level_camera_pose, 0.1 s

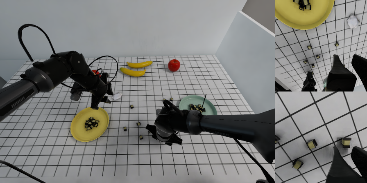R 93 562 186, 5 99 13, 90 1 -44, 30. L -131 416 304, 22 95 20, 18 -24 95, 30. Camera 583, -2 78 63, 100 3 0
R523641296505599513590501456030 L467604326522595520518476595030

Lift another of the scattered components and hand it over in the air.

R524642296506599513589501454030 L467604326522595520518476595031
